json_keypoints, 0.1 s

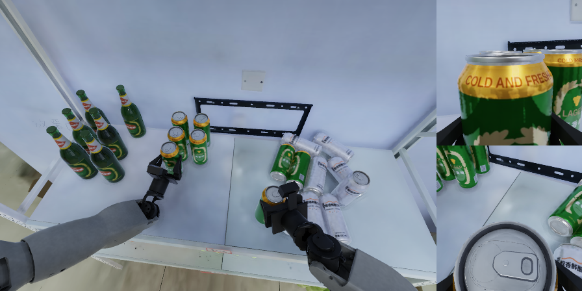R 437 -54 169, 77 39 -51, 45 -89 0, 66. L 584 307 106, 96 -15 22, -15 -99 -3, 67. Base. Head 8 52. Camera 149 68 767, 61 9 -79, 15 -99 0
{"right": {"points": [344.6, -101.1, 229.4, 417.2, -15.4, 168.9, 456.4, -92.3, 168.5]}, "left": {"points": [468.8, 325.4, 79.5, 577.9, 264.3, 105.1, 590.9, 350.1, 107.4]}, "base": [0.0, 0.0, 0.000], "head": [0.140, 0.913]}

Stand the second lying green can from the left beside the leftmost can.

{"right": {"points": [344.5, -101.1, 229.4, 426.3, -33.6, 168.8, 446.9, -74.0, 168.6]}, "left": {"points": [466.4, 324.8, 78.5, 578.5, 284.1, 104.9, 585.3, 329.6, 106.1]}, "base": [0.0, 0.0, -0.001], "head": [0.140, 0.915]}
